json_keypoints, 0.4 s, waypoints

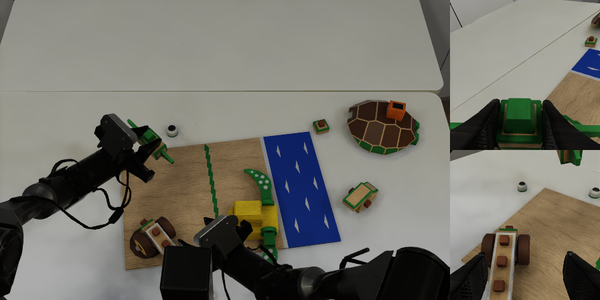R 226 47 145, 61 68 -41, 74 -67 -2, 56. L 409 156 194, 78 -53 -33, -61 -76 -22, 31. Camera -239 -34 1082, 58 3 -82, 6 -100 0
{"right": {"points": [152.9, -34.0, 194.2, 197.8, 73.0, 145.2, 254.1, 21.5, 143.8]}, "left": {"points": [315.0, 220.5, 233.5, 393.1, 137.2, 188.8, 424.1, 175.7, 199.7]}}

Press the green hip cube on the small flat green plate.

{"right": {"points": [118.1, -35.7, 156.4, 165.8, 66.0, 99.0, 219.9, 10.5, 98.2]}, "left": {"points": [315.1, 220.5, 233.4, 402.5, 148.8, 191.9, 414.7, 164.1, 196.3]}}
